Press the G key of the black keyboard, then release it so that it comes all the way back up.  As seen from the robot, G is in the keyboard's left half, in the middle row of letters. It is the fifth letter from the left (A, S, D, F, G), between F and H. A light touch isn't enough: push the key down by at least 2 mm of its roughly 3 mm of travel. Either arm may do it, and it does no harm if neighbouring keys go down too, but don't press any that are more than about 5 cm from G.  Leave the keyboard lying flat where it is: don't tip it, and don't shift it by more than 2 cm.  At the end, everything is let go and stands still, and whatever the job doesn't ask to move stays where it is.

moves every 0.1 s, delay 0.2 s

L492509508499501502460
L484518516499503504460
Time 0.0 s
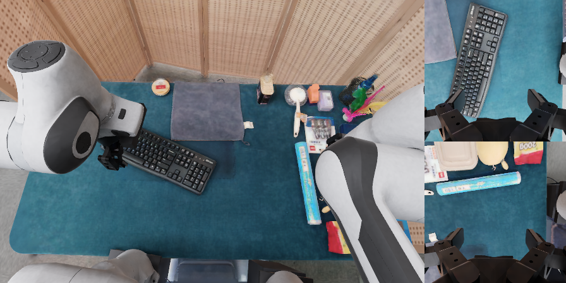C568 R569644284498600498486498401085e553558169 L444645300502600499488499401085e428558185

L479526522498504505460
L481525522498503504460
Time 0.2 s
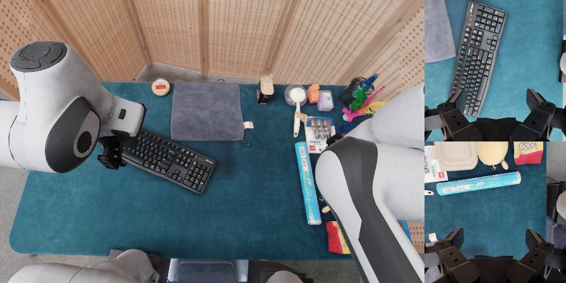C568 R569644284498600498486498401085e553558169 L442647302500600498486498401078e429557187

L481522520499503504460
L487514514500502503460
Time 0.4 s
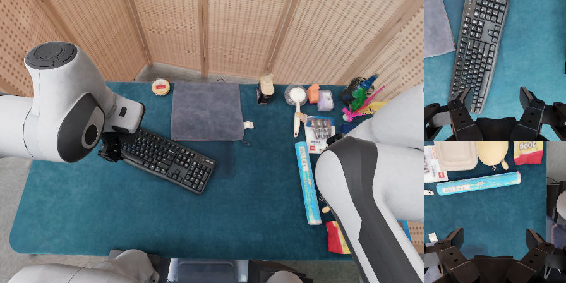C568 R569644284498600498486498401085e553558169 L437654307496600496483496402056e430554196

L487517512499502503460
L485521515498503504461
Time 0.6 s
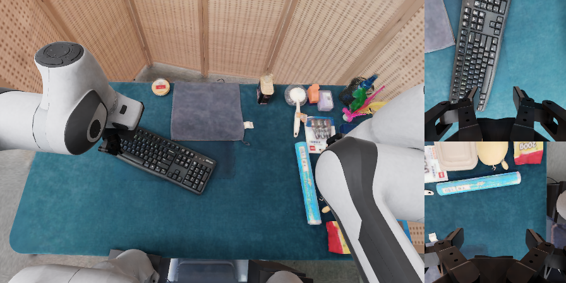C568 R569644284498600498486498401085e553558169 L434658310494600496482495402038e431552201

L481528520498504505470
L488520515499503503479
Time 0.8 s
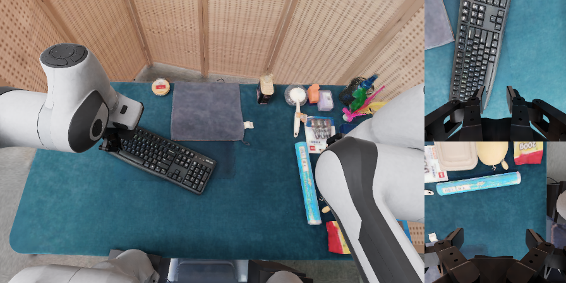C568 R569644284498600498486498401085e553558169 L431661312491599495480493402021e431551207

L490517511500502503488
L486521512499503504500
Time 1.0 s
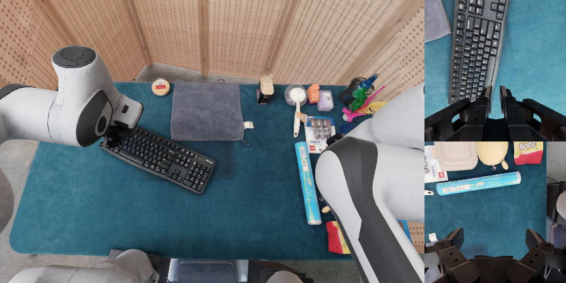C568 R569644284498600498486498401085e553558169 L429666316488599494478492403008e432550212

L483532516498503505500
L489523513499502503500
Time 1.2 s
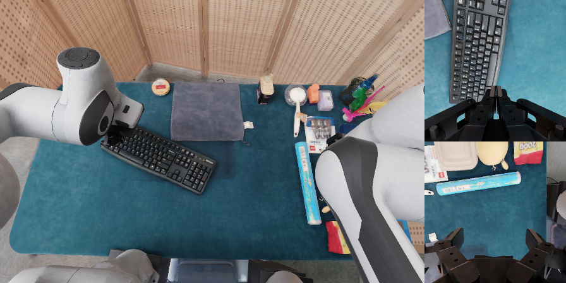C568 R569644284498600498486498401085e553558169 L427669317486599494476491403001e432550217

L491519511500502503500
L489522509499503504499
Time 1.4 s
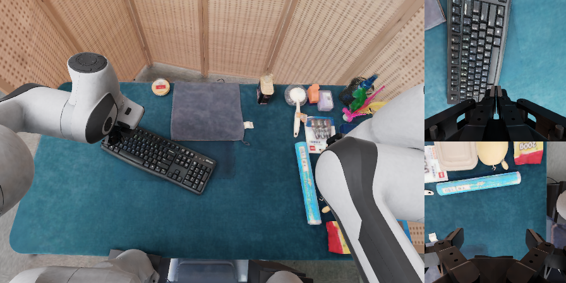C568 R569644284498600498486498401085e553558169 L423677321483598493474488404001e432550225

L487535512498503505499
L492526511499502504499
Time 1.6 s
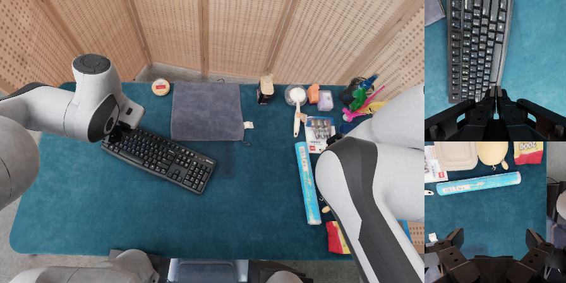C568 R569644284498600498486498401085e553558169 L421680322480598493472487405001e432551231

L494521508500502504499
L494520505499502504499
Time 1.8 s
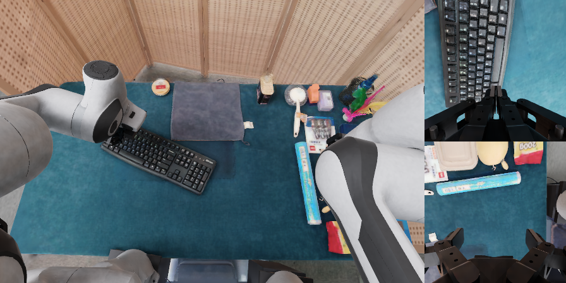C568 R569644284498600498486498401085e553558169 L420688325477597492471485406001e433552237

L495528505499502503499
L495524506499502502499
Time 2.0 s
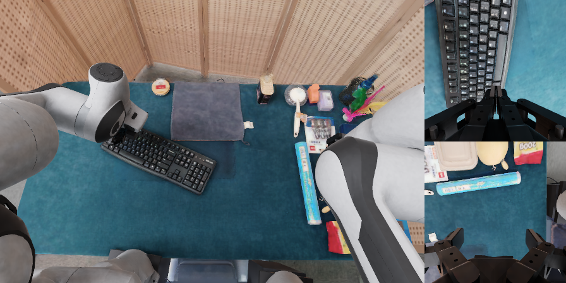C568 R569644284498600498486498401085e553558169 L419689325475596492470484406001e433553240

L495514505500502502499
L497511503500501502499
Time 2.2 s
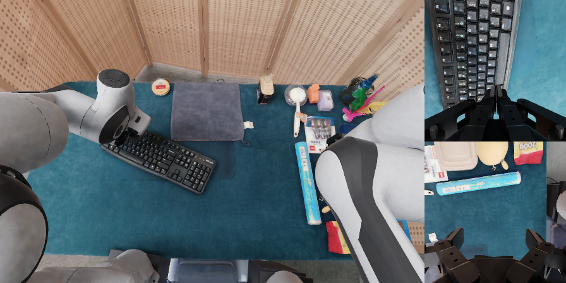C568 R569644284498600498486498401085e553558169 L418696326473596491468483407001e433555246

L499511502500501502499
L499511501
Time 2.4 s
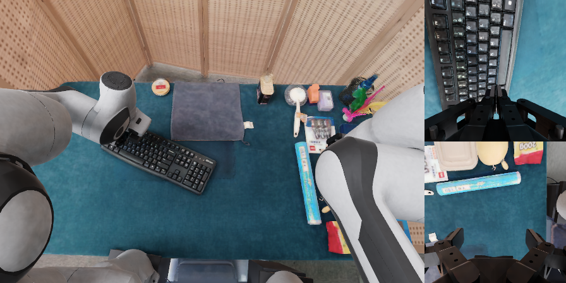C568 R569644284498600498486498401085e553558169 L417698327471595492467482407001e433556249

L499508502
L498507502500500501499
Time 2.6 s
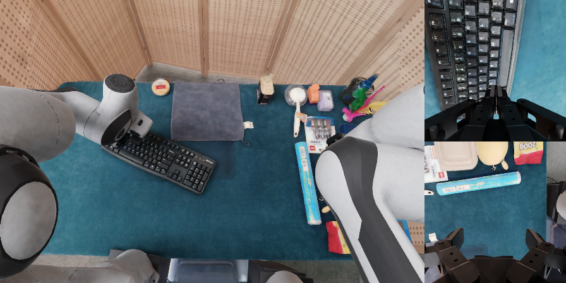C568 R569644284498600498486498401085e553558169 L417700327470595491467481408001e433556251

L499508501
L500508501500501502499
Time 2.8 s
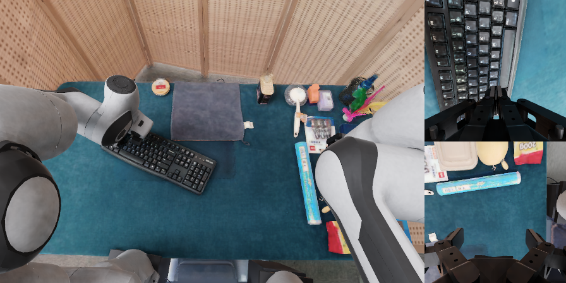C568 R569644284498600498486498401085e553558169 L417702327470595491467481408001e433557252

L499506501
L499503501
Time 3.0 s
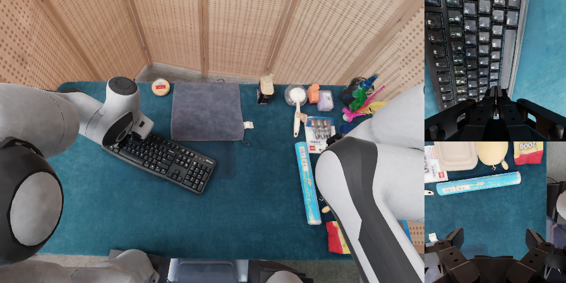C568 R569644284498600498486498401085e553558169 L417703327469595491466480408001e433558254

L499501501
hold
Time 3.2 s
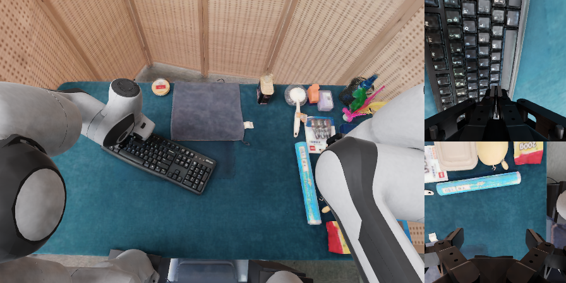C568 R569644284498600498486498401085e553558169 L417704327468594492466480408001e433558254

hold
L503507502
L505512503
L506514503
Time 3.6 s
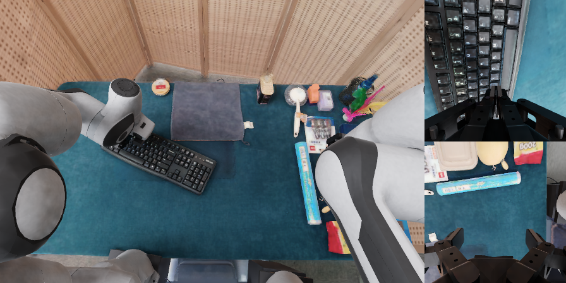C568 R569644284498600498486498401085e553558169 L417704327468594492466481408001e433558255

L505509502
L502504502
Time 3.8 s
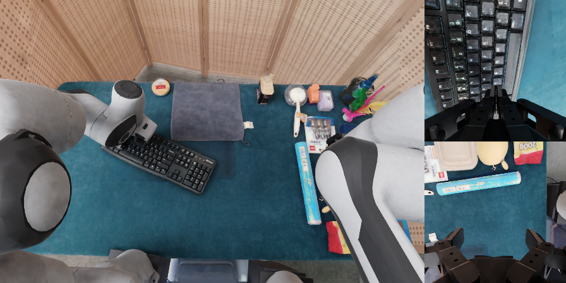C568 R569644284498600498486498401085e553558169 L419708328468594491466480408001e433559257

L501505501
L500507501
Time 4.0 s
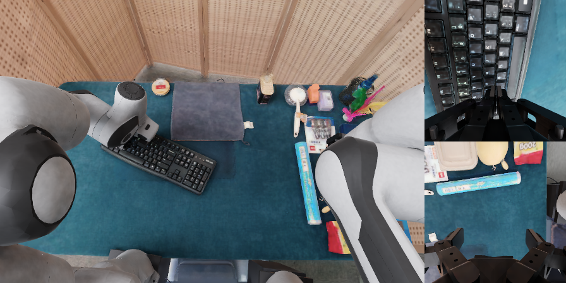C568 R569644284498600498486498401085e553558169 L419709328468594492466480408001e434560259

L500507500
L500504501
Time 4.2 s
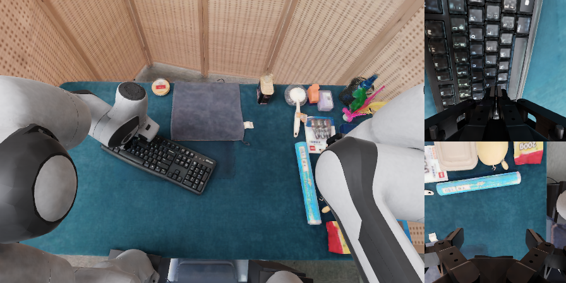C568 R569644284498600498486498401085e553558169 L419710328468594492466480408001e434561260

L500503501
L500503501
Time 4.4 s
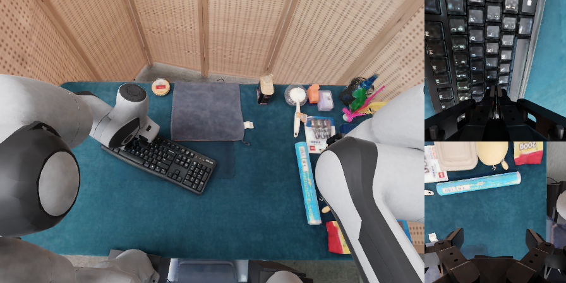C568 R569644284498600498486498401085e553558169 L419711328468594492466480408001e434561260

L500504501
L500504501
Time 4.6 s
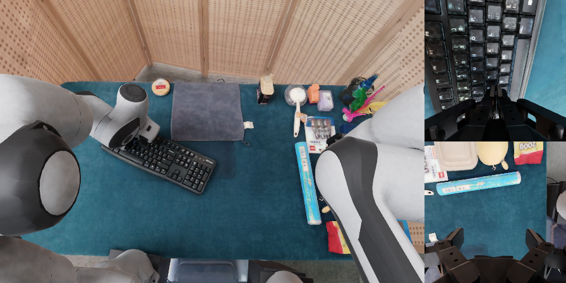C568 R569644284498600498486498401085e553558169 L419711328468594492466480408001e434561261

L500502501
L500502501
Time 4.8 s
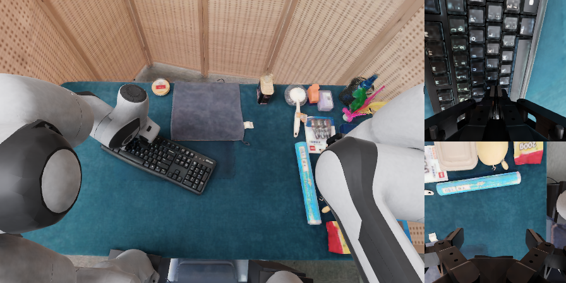C568 R569644284498600498486498401085e553558169 L419712328468594492466480408001e434561261

L500502501
L500502501
L500502501
L500502501
L500502501
L500502501
L500502501
L500502501
L500502501
L500502501
L500502501
L500495501
L500488501
L500478500
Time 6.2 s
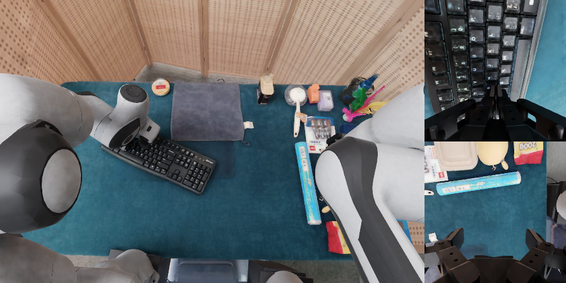C568 R569644284498600498486498401085e553558169 L419711328468594492466480408001e434561261

L500472498
L501482497
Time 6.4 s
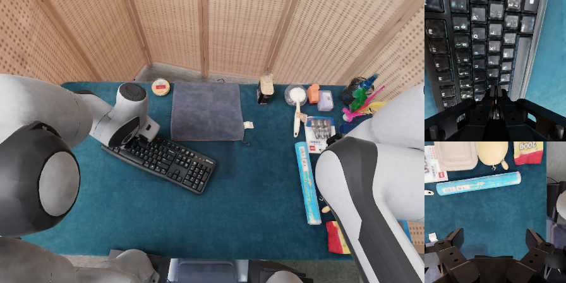C568 R569644284498600498486498401085e553558169 L419709329468594492466481408001e434560259

L500495497
L501503498
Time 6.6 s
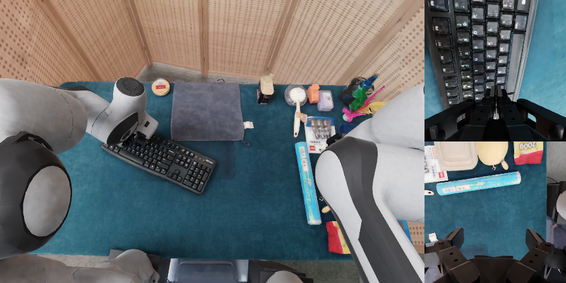C568 R569644284498600498486498401085e553558169 L419702329468594492466481408001e434558255

hold
hold
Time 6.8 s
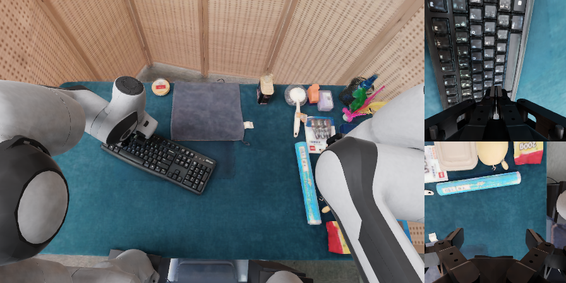C568 R569644284498600498486498401085e553558169 L419703328468594492466480408001e434558254

hold
hold
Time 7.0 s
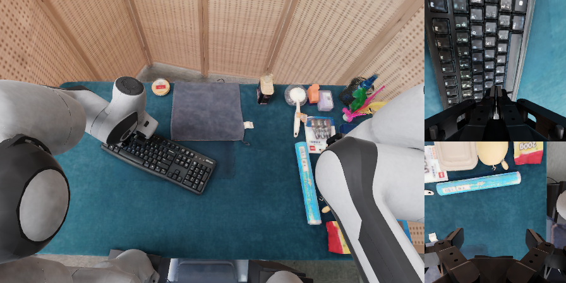C568 R569644284498600498486498401085e553558169 L419703328468594492466481408001e434558255

hold
hold
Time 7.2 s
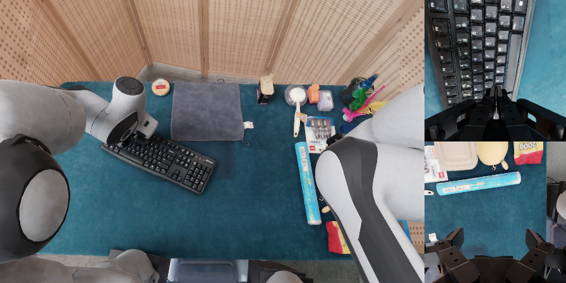C568 R569644284498600498486498401085e553558169 L419703328468594492466481408001e434558255

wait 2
L500490499500500500540
L500480500500500500540
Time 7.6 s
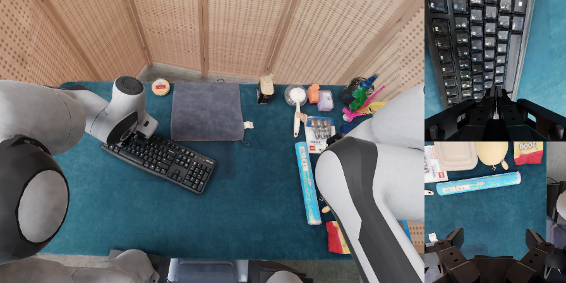C568 R569644284498600498486498401085e553558169 L419703328468594492466480408001e434558254

L500469499500500500540
L500467499500500500540
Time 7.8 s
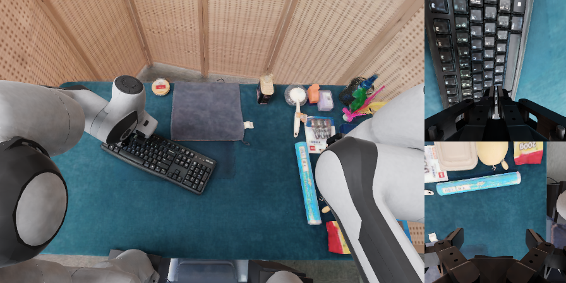C568 R569644284498600498486498401085e553558169 L419701328468594492466481408008e434557252

L500468499499500500540
L500468500499500500540
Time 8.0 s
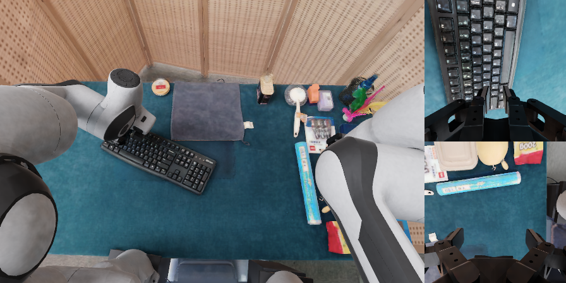C568 R569644284498600498486498401085e553558169 L419692328468594492466481408029e434554246

L500473500500500500540
L500477500500500500540
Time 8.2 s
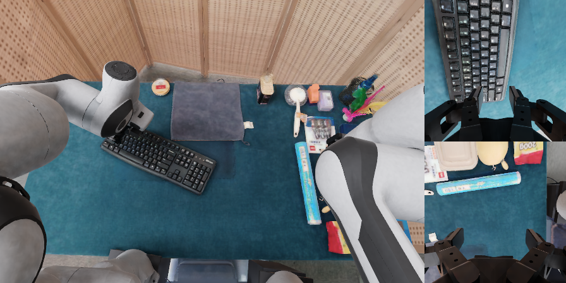C568 R569644284498600498486498401085e553558169 L419685328468594491466480408045e433553241

L501490499500500500532
L501498500500500500524
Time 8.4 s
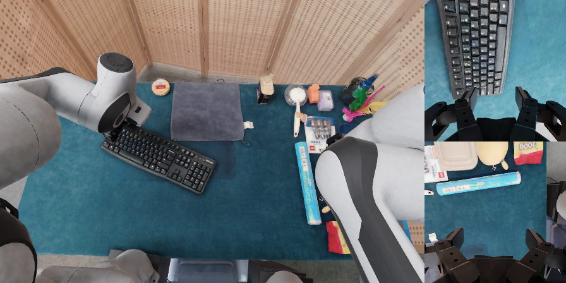C568 R569644284498600498486498401085e553558169 L419680328468594492466480408061e433552237

L501502501500500500515
L500502501500500500507
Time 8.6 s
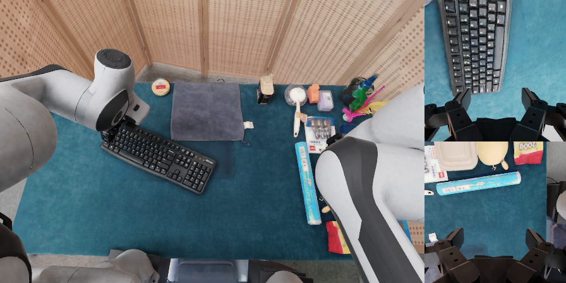C568 R569644284498600498486498401085e553558169 L419679328468594491466480408078e433552236

L500501502
hold
